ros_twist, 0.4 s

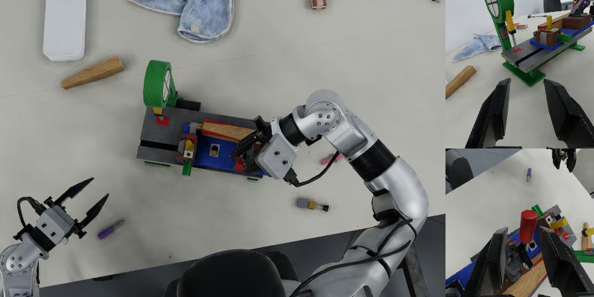R 249 -61 153, -18 79 -59, 74 50 45, 30. L 264 201 109, 56 -82 -14, -82 -52 -23, 34. Camera 81 8 926, 25 -5 -97, -21 -98 0

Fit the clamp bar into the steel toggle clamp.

right_twist: {linear: {x: 0.010, y: -0.071, z: 0.046}, angular: {x: -0.10, y: 0.01, z: -0.05}}
right_gripper: {position: 0.030}
left_twist: {linear: {x: 0.000, y: 0.000, z: 0.000}, angular: {x: 0.00, y: 0.00, z: 0.00}}
left_gripper: {position: 0.035}
